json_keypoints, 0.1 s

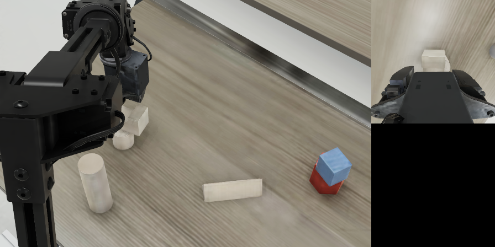R 280 240 58, -1 -1 -100, -93 -36 1, 51. Camera -9 -154 595, 47 45 -76, 69 -72 0
{"arm": {"points": [281.2, 240.7, 178.3, 313.4, 252.4, 58.0, 247.0, 227.1, 58.7]}}

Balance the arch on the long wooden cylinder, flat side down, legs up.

{"arm": {"points": [280.9, 240.3, 174.5, 310.6, 251.2, 54.2, 249.4, 227.9, 54.8]}}
